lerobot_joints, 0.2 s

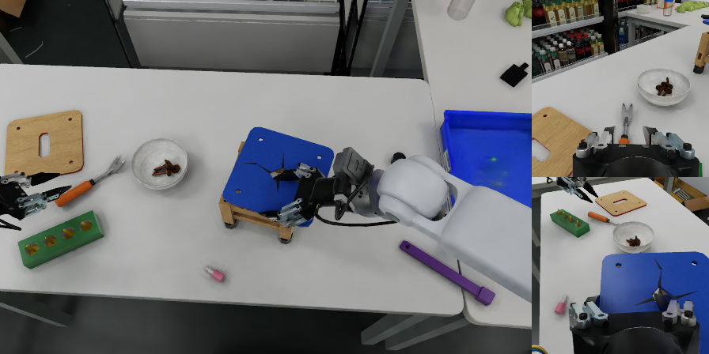R joints 17 44 -65 98 64 -30 -24, 507 33 146, 20 72 -67, 96 -27 -1, 77. L joints -43 -6 108 -77 -72 -7 38, 531 465 94, 65 -52 -56, -64 -77 -2, 39. Camera 167 14 896, 45 3 -89, 7 -100 0
{"right_j1.pos": 17.2, "right_j2.pos": 43.7, "right_j3.pos": -64.6, "right_j4.pos": 97.8, "right_j5.pos": 64.4, "right_j6.pos": -30.4, "right_j7.pos": -23.6, "right_grip.pos": 86, "left_j1.pos": -42.8, "left_j2.pos": -6.3, "left_j3.pos": 107.8, "left_j4.pos": -77.1, "left_j5.pos": -72.3, "left_j6.pos": -7.0, "left_j7.pos": 38.4, "left_grip.pos": 43}

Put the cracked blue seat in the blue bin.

{"right_j1.pos": 17.0, "right_j2.pos": 39.4, "right_j3.pos": -64.1, "right_j4.pos": 100.3, "right_j5.pos": 65.8, "right_j6.pos": -31.0, "right_j7.pos": -21.3, "right_grip.pos": 40, "left_j1.pos": -45.2, "left_j2.pos": -2.4, "left_j3.pos": 106.8, "left_j4.pos": -86.2, "left_j5.pos": -70.5, "left_j6.pos": -2.0, "left_j7.pos": 32.1, "left_grip.pos": 44}
